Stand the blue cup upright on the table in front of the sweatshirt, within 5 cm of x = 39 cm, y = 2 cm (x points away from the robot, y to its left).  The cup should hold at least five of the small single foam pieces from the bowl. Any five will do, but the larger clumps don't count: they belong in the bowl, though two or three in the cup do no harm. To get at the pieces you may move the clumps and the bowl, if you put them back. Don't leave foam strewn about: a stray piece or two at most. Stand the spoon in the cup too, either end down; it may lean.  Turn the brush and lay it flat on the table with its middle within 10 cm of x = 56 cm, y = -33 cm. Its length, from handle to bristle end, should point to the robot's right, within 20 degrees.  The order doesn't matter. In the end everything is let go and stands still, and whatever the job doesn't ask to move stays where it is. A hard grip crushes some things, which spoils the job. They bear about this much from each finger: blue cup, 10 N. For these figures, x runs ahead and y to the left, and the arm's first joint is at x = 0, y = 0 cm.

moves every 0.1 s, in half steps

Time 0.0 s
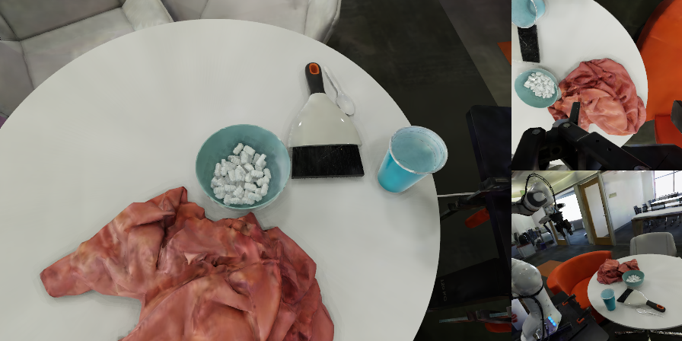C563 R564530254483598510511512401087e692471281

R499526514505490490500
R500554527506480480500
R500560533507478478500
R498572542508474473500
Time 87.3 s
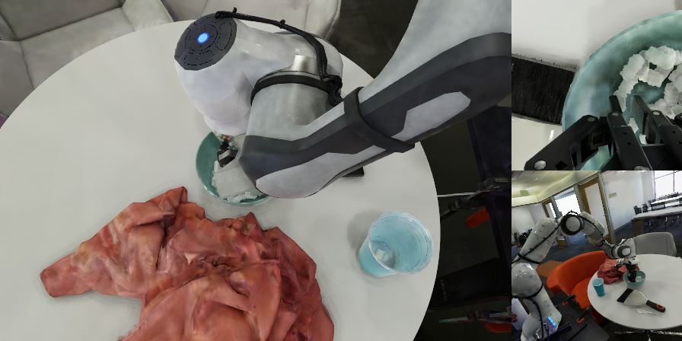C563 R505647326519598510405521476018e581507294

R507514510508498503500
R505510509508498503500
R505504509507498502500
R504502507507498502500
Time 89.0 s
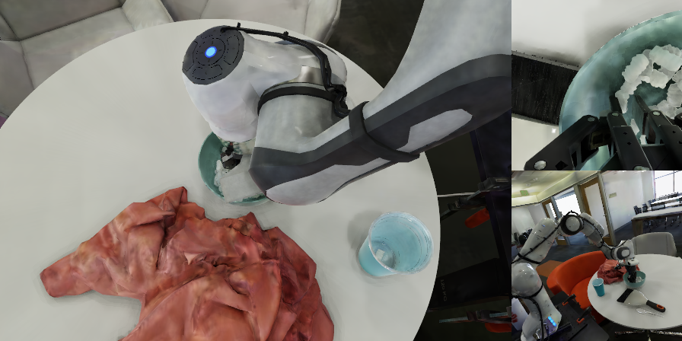C563 R506648327518597514405521476018e581507293

hold
hold
R496498498499500501481
R496498498499500501481
R496498498499500501484
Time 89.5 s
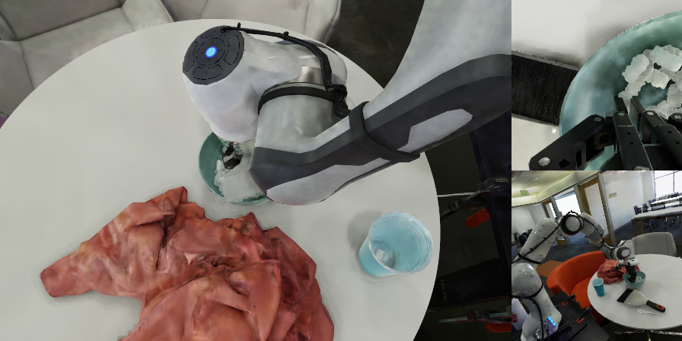C563 R506648327518597514405521476009e581507293

R496498498499500501491
R497498500499500501491
R499500499499500501491
hold
hold
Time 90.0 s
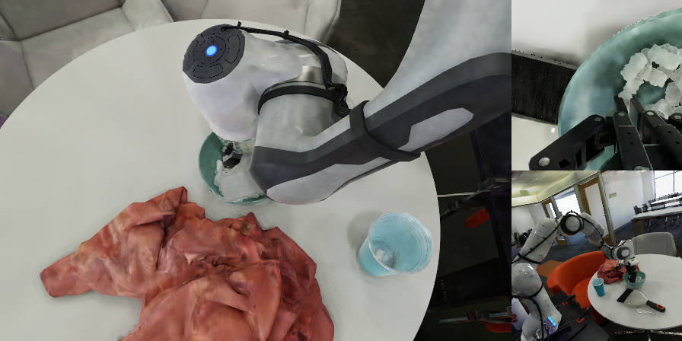C563 R505648327518597514405521476009e581507293

hold
hold
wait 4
R496480498
R493462495
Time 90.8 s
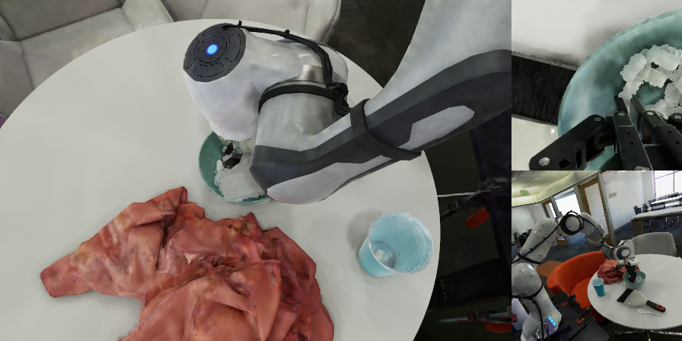C563 R505648327517598513405520476009e581506293

R486422488
R484388482
R503366470499504499491
R519356461499506499491
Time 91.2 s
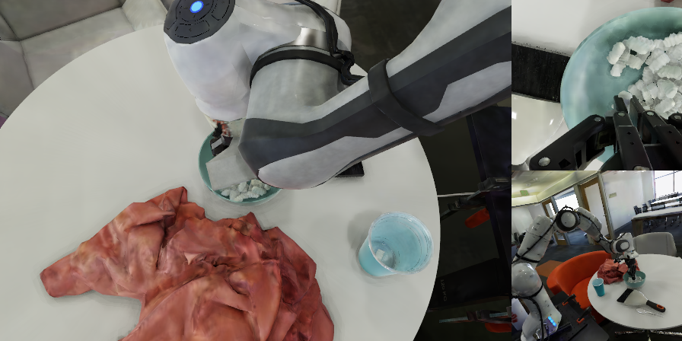C563 R501636326516598512405518476009e584501293

R555370444497514503491
R582386432496520504491
R601420426494522505491
R605444428494522505491
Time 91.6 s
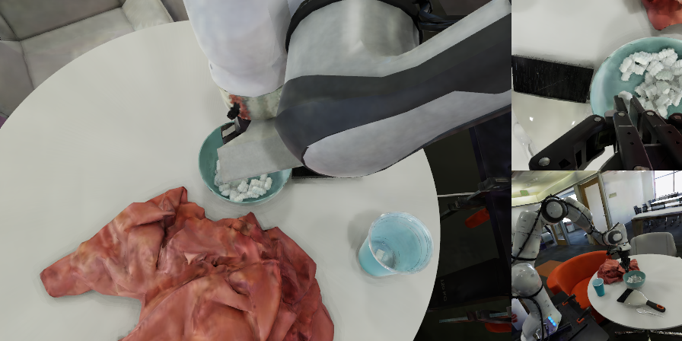C563 R508618318514599510403515482009e595486290

R598462432495520507491
R592478434497520508491
R589486434497518508491
R586492437495518510491
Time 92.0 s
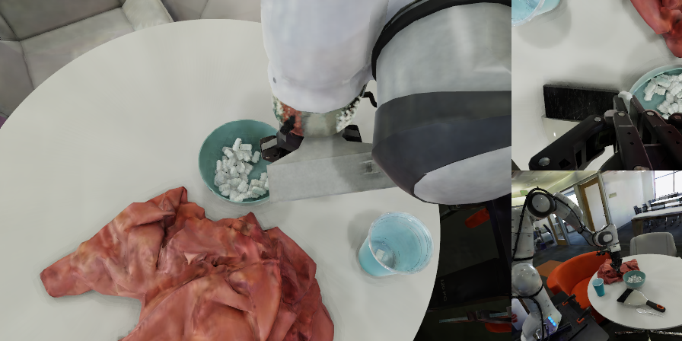C563 R522614308511599507401512490009e608476287

R585494435495518510491
R583492437495520510491
R580492437495520510491
R579492435495520510491
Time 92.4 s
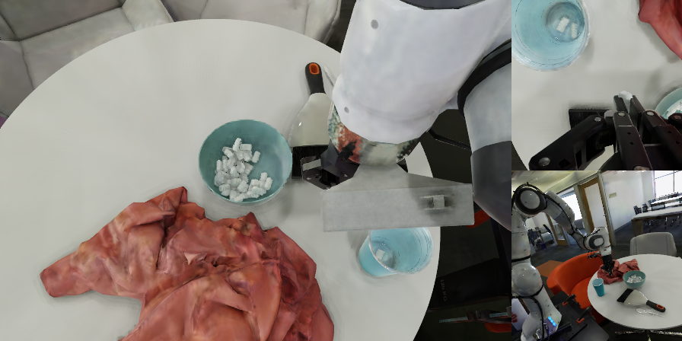C563 R535615299507600504400508497009e617470285

R578492437495518510491
R572490439495518510491
R553490454495514507491
R543490461495514507491
